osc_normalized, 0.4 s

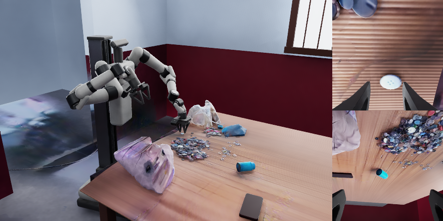R 279 -248 310, 56 0 -83, -2 100 -2, 89. L 407 58 14, 5 -3 -100, -96 27 -6, 34. Camera 909 -1657 811, -32 88 -34, 94 34 0

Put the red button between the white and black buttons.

[0.000, 0.000, 0.000, 0.000, 0.000, 0.000, -0.98, -0.018, -0.279, 0.118, -0.015, 0.035, -0.220, 1.00]
